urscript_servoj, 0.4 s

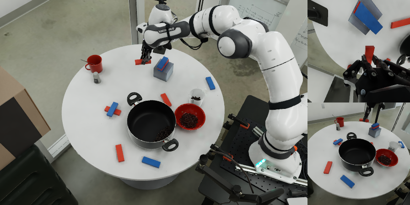R joints -26 55 14 -76 4 137 -62, 760 -168 160, 22 20 -96, -66 75 1, 29. Camera 170 679 1243, 30 -48 -82, -85 -53 1
servoj([-0.4604, 0.9560, 0.2511, -1.3230, 0.0674, 2.3959, -1.0814])
rq_move(172)

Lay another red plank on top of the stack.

servoj([-0.5825, 0.9104, 0.3306, -1.3519, 0.0041, 2.2456, -1.4838])
rq_move(254)
